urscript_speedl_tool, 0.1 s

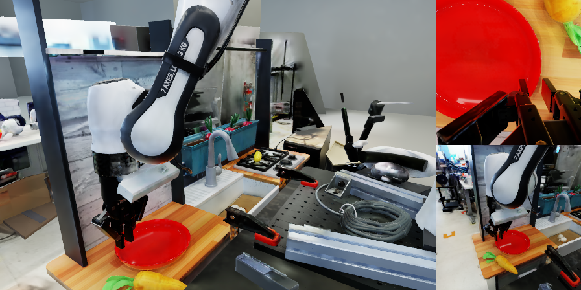R -207 375 512, -3 100 1, -47 -1 -88, 22. Camera 440, 0 29 96, 100 0 0

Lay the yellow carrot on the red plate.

speedl(in_tool([0.107, 0.068, -0.020, -0.06, 0.21, -0.43]), a=5)
rq_move(113)
